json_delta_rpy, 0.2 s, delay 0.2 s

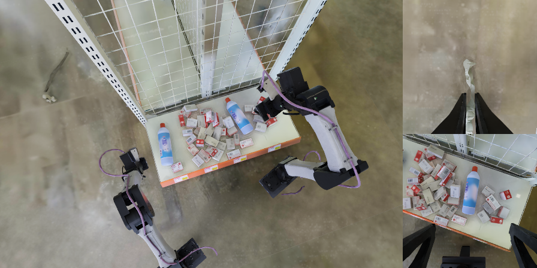R 274 -349 316, 45 1 -89, 1 -100 -1, 90. L 516 225 -102, 40 -10 -91, -26 -97 -1, 9. Camera 145 73 1075, 23 -18 -95, -62 -79 0

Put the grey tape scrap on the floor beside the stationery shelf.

{"left": {"position": {"x": -0.3, "y": 0.2, "z": -1.4}, "rotation": {"roll": -0.2, "pitch": -0.1, "yaw": -0.1}, "grip": 0.00}}
